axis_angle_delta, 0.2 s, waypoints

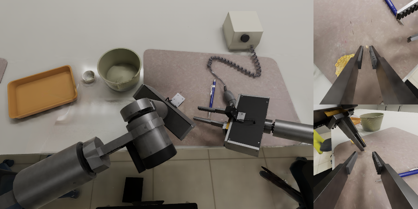R 458 -189 55, 40 80 -45, 88 -48 -8, 33. L 480 -120 27, 34 -34 -88, -72 -70 -1, 14. Camera 269 -41 555, 41 -3 -91, -4 -100 1

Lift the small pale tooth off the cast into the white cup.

right position: 0.0 0.0 0.0; gripper: 3.3
left position: 0.2 -0.4 -0.5; rotation: -0.79 -0.50 -0.35 0.6; gripper: 1.4
